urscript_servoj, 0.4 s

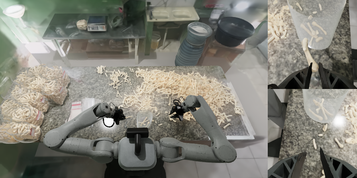R joints -61 19 71 -117 45 13 86, 266 -274 254, -3 42 -91, 100 9 0, 25. L joints -70 -17 69 -136 -72 34 -38, 272 89 203, 7 -59 -80, -99 -14 1, 13. Camera -129 20 1285, 53 -1 -85, -1 -100 0
servoj([-1.0633, 0.3290, 1.2406, -2.0370, 0.7775, 0.2263, 1.5016]) # right
rq_move(176) # right
servoj([-1.2198, -0.2909, 1.1995, -2.3788, -1.2542, 0.5976, -0.6630]) # left
rq_move(213) # left

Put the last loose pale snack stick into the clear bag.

rq_move(174) # right
servoj([-1.0775, -1.0178, 0.7374, -2.0577, -1.3878, 0.5410, -0.9563]) # left
rq_move(222) # left
